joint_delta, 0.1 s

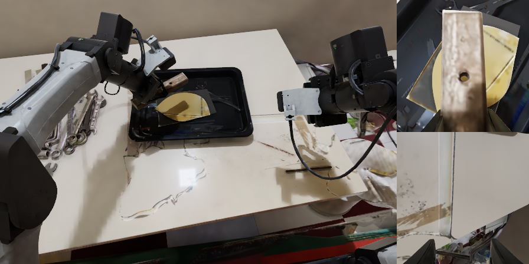R joints 7 79 63 -41 4 -84, 353 -291 167, 56 -1 -83, 83 -1 56, 40. L joints -22 132 121 -48 23 33, 497 45 124, 28 -54 -79, -88 -47 1, 30. Camera 48 28 614, 52 -10 -85, -18 -98 1

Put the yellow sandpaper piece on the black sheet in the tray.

R502500503499501501501 L481558567493522514470
